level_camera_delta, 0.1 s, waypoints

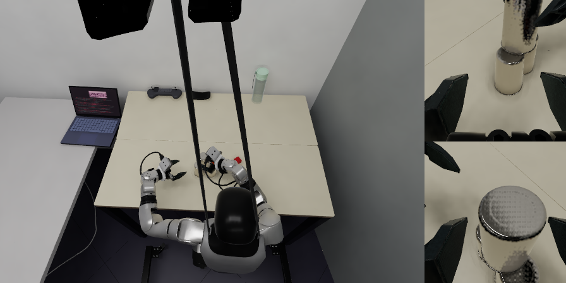R -58 891 510, -76 42 49, 54 -1 84, 72. L -166 907 477, 79 35 51, 54 0 -84, 66. Camera 1031, -2 83 56, 100 2 0

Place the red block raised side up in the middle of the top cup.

R539480479500500499501 L500499499500500500501
